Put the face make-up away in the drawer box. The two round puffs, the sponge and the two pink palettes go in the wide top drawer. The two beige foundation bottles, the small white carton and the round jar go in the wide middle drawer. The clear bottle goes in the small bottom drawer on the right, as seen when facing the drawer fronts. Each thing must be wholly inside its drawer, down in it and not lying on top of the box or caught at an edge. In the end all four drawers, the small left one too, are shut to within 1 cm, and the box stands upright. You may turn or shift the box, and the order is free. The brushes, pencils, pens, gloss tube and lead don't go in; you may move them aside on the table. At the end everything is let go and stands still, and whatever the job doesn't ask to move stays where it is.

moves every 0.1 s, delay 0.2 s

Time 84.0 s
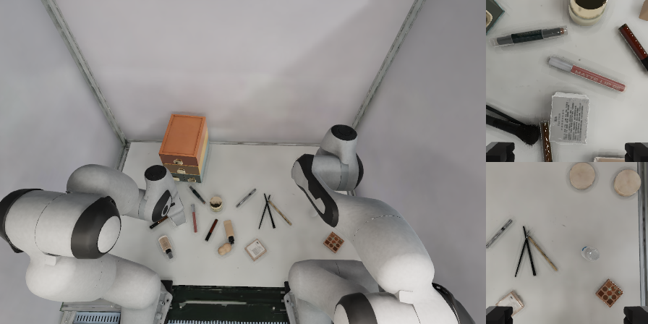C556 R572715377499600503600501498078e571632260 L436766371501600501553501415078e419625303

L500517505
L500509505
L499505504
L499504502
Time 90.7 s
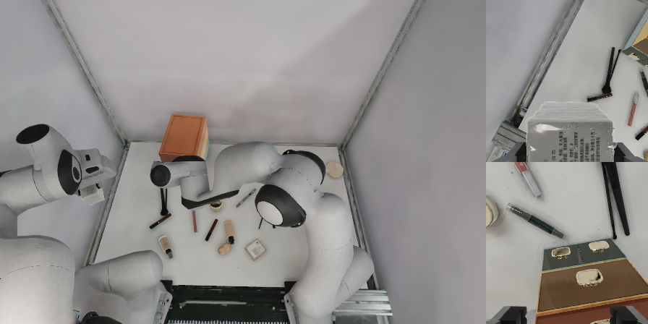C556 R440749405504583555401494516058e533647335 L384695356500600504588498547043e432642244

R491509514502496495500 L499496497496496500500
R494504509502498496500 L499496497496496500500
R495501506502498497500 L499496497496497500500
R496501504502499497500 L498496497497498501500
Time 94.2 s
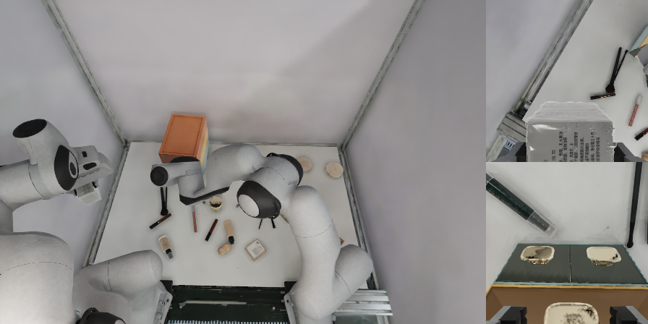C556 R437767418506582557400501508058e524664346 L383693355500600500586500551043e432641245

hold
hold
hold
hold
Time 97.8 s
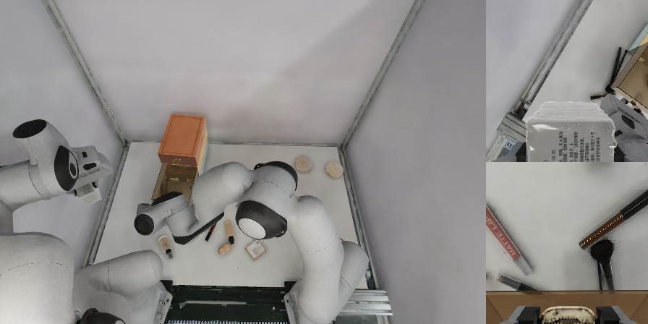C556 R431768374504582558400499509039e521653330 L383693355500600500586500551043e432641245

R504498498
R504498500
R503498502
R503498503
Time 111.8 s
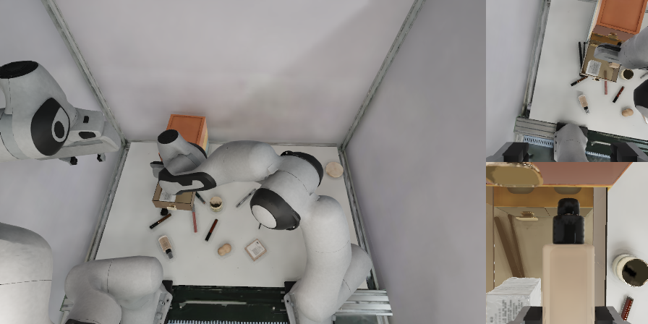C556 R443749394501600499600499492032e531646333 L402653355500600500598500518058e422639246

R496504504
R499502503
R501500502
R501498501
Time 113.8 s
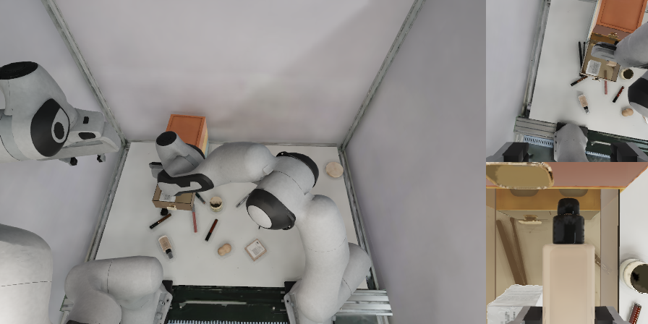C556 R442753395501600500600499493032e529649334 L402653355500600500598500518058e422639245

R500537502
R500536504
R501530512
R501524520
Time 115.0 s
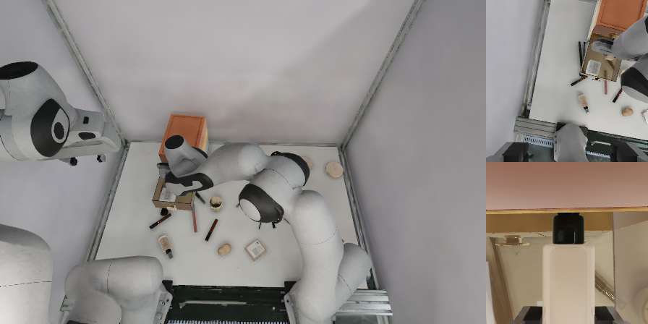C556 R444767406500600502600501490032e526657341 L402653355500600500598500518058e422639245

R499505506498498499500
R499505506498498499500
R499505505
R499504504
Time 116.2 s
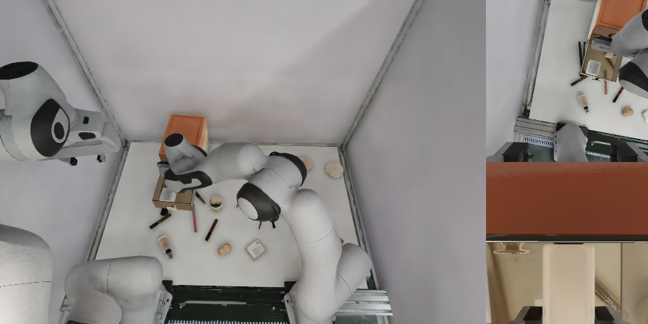C556 R443768408501600500600499492032e525660343 L402653355500600500598500518058e422639245

R501499498
R501499498
R501499498
R501499498500500500514
R502498499500500500508
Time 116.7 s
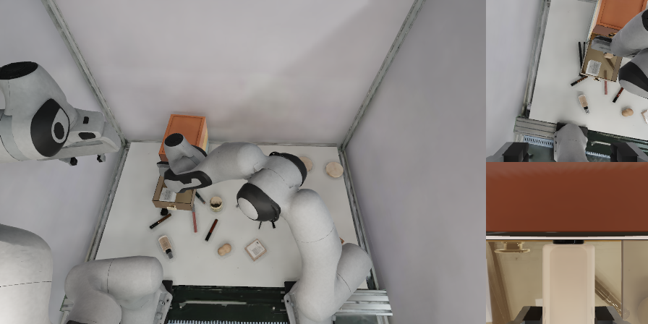C556 R443768408500600500600500492032e525660343 L402653355500600500598500518058e422639245

R502498499
R502499499
R502493499
R502487499
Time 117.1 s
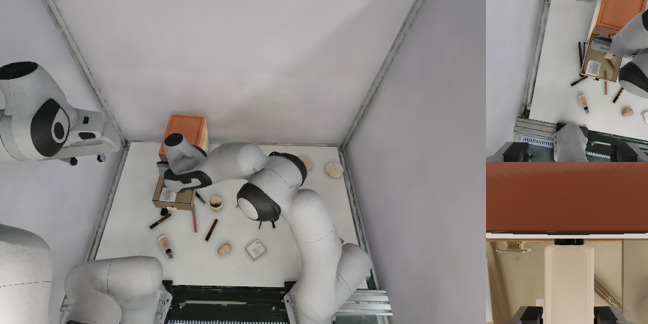C556 R443768408500600500600500492038e525660342 L402653355500600500598500518058e422639245

R502469499
R502454498
R509449497500499500500 L503506502500501500500
R515450496500498500500 L507511504500503500500
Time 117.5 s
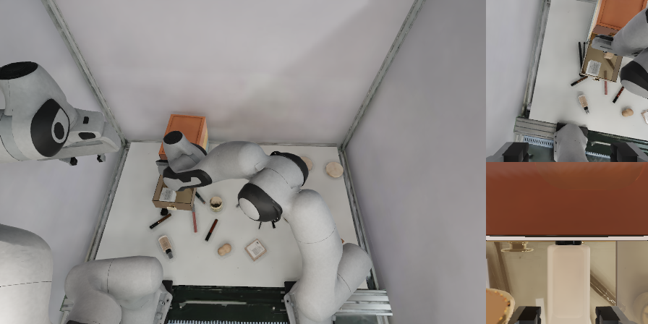C556 R443763408500600500600500492038e526658341 L402653355500600500598500518058e422639245

R537464492500494500500 L517526508500508500500
R556477487500491500500 L528538511500513500500
R577486482500489500500 L540554515500519500521
R588488479500488501500 L548566517500522500521
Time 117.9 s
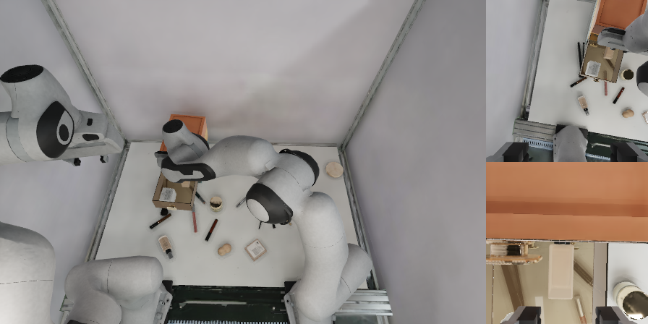C556 R447749407500600500600500496038e532649337 L404657357500600500599500516058e422639245

R594487477501487501500 L552573518500525500509
R595484475502486501500 L552575518500526500500
R594483473502486502500 L552575518500526500500
R593482472503485502500 L552574519499526500500
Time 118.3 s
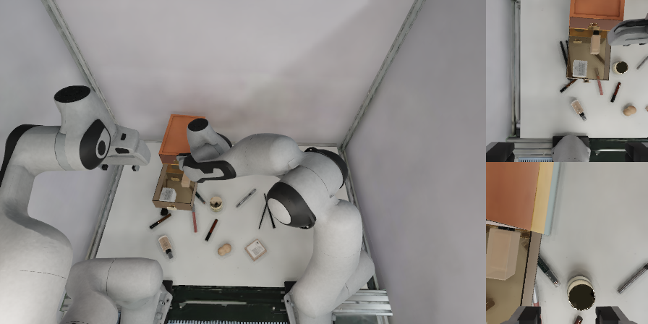C556 R472745404502600498600499509038e544638329 L417676363500600500600500496077e419639245

R593482473503485502500 L552574521499527500500
R593482474503485502500 L553574522498527500500
R592483476503486502500 L553574523498527500500
R591483477504486502500 L554575524498527500500
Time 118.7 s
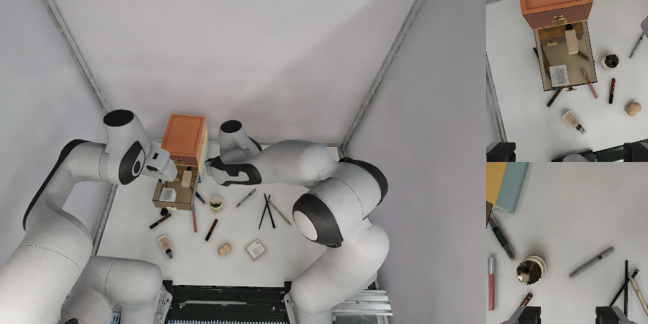C556 R503740397502600496597499526038e558628313 L433701370500600502595501470076e415636251

R590483478504486502500 L555575525497527500500
R589483477504486502500 L556576525497527500500
R580484479503487502500 L557577526496527500500
R572485480503488501500 L558579526496527500500
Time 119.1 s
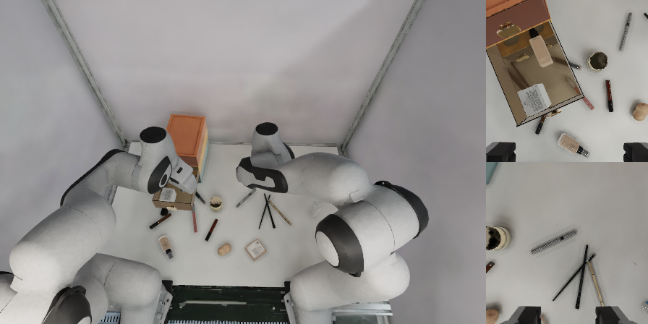C556 R527736393501600497592500538038e566625299 L445720375499600503587502450076e415629265

R553489484502491500500 L558580527496527500500
R538492489502493499500 L559580529496527500500
R521496493502495499500 L557581530496526501500
R511498497501497498500 L556583529497525501500
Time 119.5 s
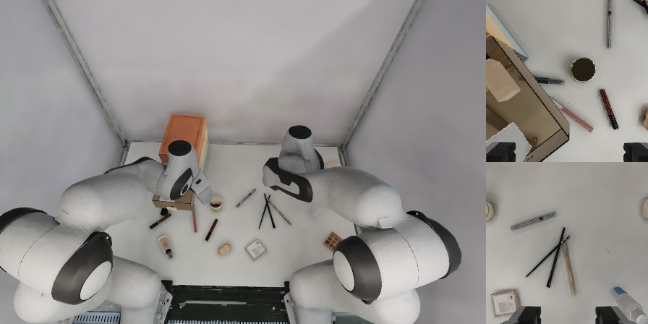C556 R549731387499600499588502548038e573625286 L461745382501600503570502429076e422625294

R506500500501498498500 L546580524497519501500
R505500501 L536578519497515500500
R505500502 L525562514497509500500
R505500502 L517548511498506501500
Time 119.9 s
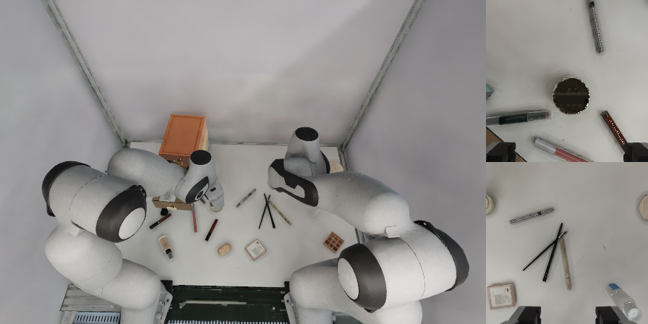C556 R551731386498600499587502550038e574625283 L471764387500600502556501417076e430629317

R504500502 L512529510499504501500
R503500502 L511516508
L510508506
L509504505
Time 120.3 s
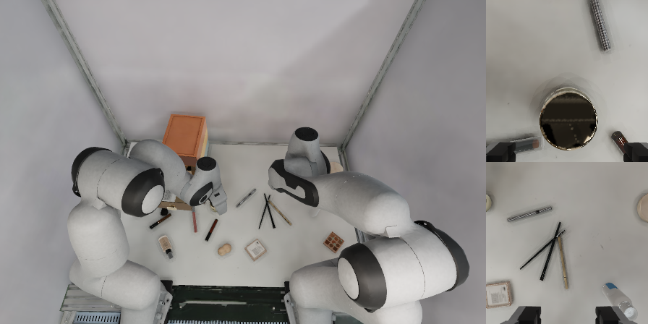C556 R552731386500600499586500551038e574625283 L474777388501600499553499415076e434635331

L509504504
L508505503
L507505502
L505505502
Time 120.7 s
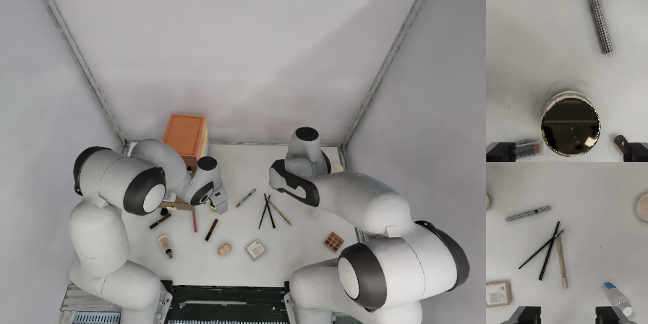C556 R552731386500600499586500551038e574625283 L475777389501600500552499414076e435636332

L502504501
L500502501
hold
hold
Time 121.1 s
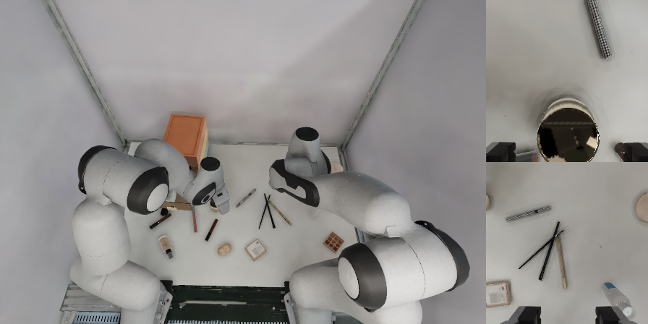C556 R552731386500600500586500551038e574625283 L477779390500600500550500414076e436637333

L499498499
L500498499
L500498499
L500498499
L500498499
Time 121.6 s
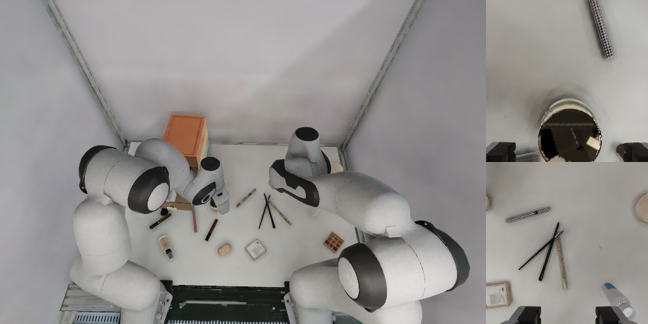C556 R552731386500600500586500551038e574625283 L477779390500600500551500414076e436638334

L500498499
L500498499
L500503499
L501507500
L501513500
L501520500
L501523501
L502523502
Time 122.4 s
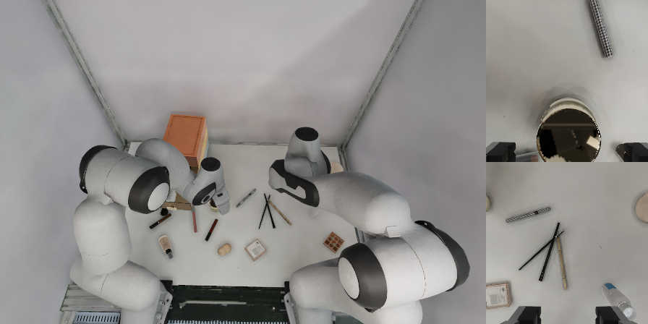C556 R552731386500600500586500551038e574625283 L476780389499600499551500414076e437638335

L503518503
L503513504
L503509504
L502506504
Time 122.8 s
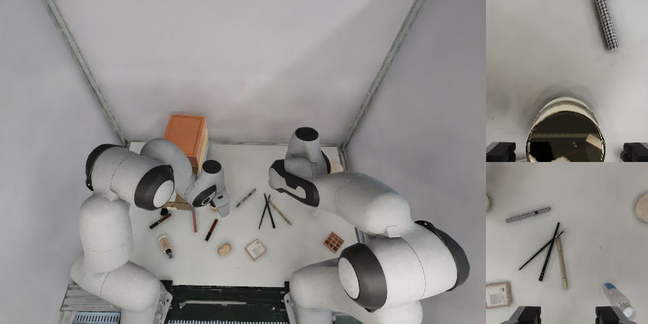C556 R552731386500600500586500551038e574625283 L476784389499600498551499414076e438640337

L502505504
L502505503
L501505502
L501505501
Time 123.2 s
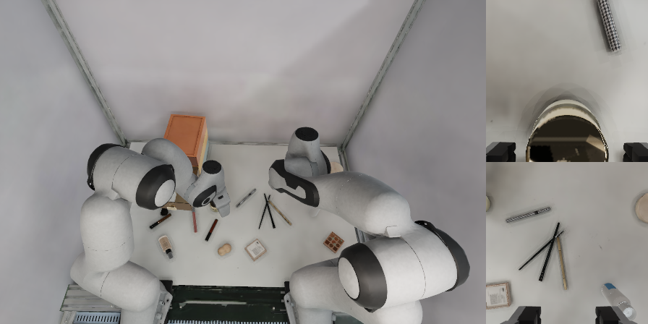C556 R552731386500600500586500551038e574625283 L477785390499600499551500414076e439641338

L501503501
hold
hold
hold
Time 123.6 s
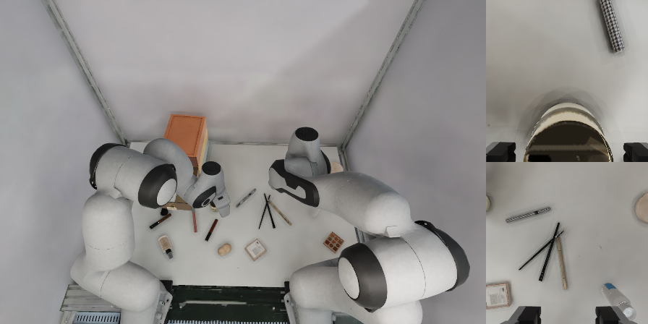C556 R552731386500600500586500551038e574625283 L477786390500600500551500414076e439642339

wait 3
L499499499500500500495
L499499499500500500495
L499499499500500500494
L499499499500500500494
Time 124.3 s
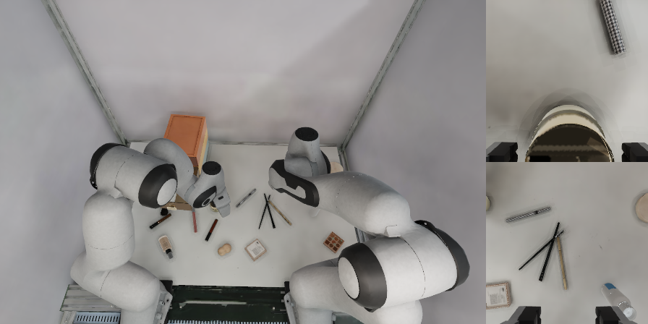C556 R552731386500600500586500551038e574625283 L477786390500600500551500414067e439642339

L499499499500500500494
L499499499500500500494
L499499499500500500494
L499499499500500500494
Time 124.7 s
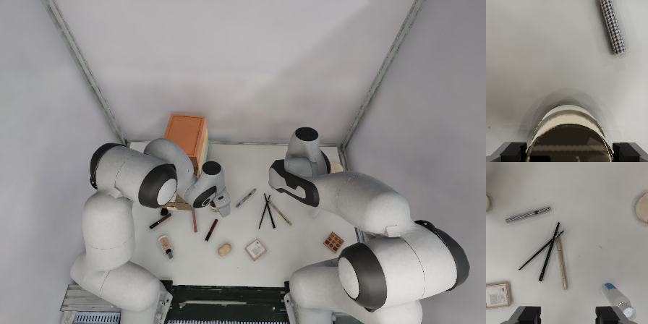C556 R552731386500600500586500551038e574625283 L477786390500600500551500414056e439642339

L499491499500500500494
L499484499500500500495
L497463500500498500495
L494443500500497500507
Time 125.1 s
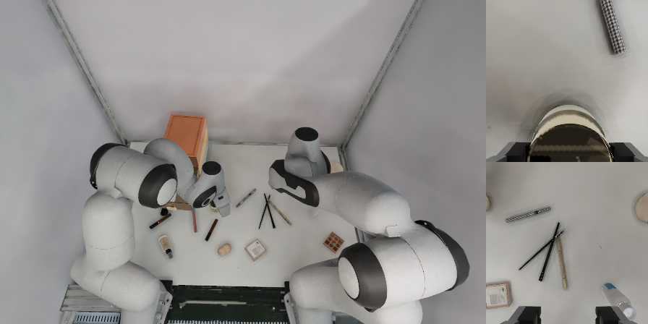C556 R552731386500600500586500551038e574625283 L477786390500600500551500414054e439641338

R494502498500496500500 L486421501499492501500
R488503496500492500500 L477405502499489501500
R472508491500480500500 L465399503499485500500
R459513486500469500500 L456400504499481500500
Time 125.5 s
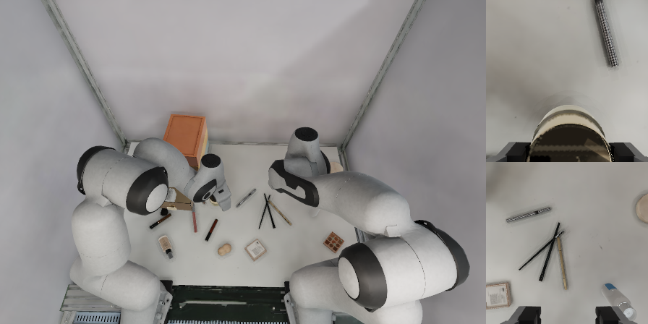C556 R551731386500600500585500552038e575625283 L476770394500600501557501418054e434634327

R441519480500457500524 L444411506498474499500
R429524475500449500524 L436423510498468499500
R422526473499443500511 L434439512498464499500
R420528472499441501500 L437450513498464499500
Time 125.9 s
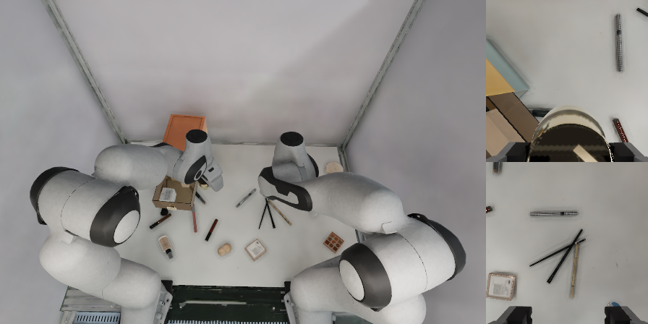C556 R535735382501600501560499580064e574625287 L461742399499600502575502434054e425626308

R420528474498441501500 L450467511497469498500
R420528475498441501500 L462480510497474498500
R418527478498441501500 L470500510497478498500
R416526479497440500500 L474514510497480498500
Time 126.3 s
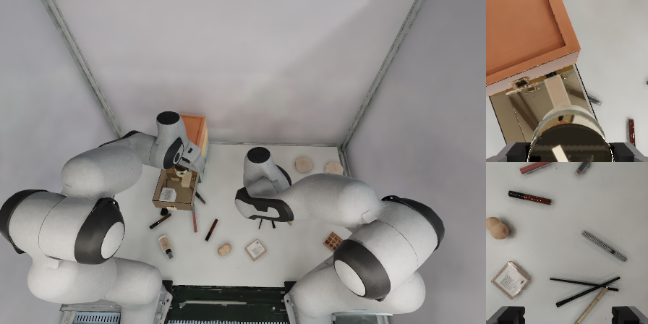C556 R514742373501600502511498599061e570624293 L444731403499600503592502460054e421624300

R414527480497440500500 L473532512497480498500
R414528481497441500500 L471545515498479498500
R413529482497441500500 L478545513499484499500
R414529482498440500500 L486540510499490499500
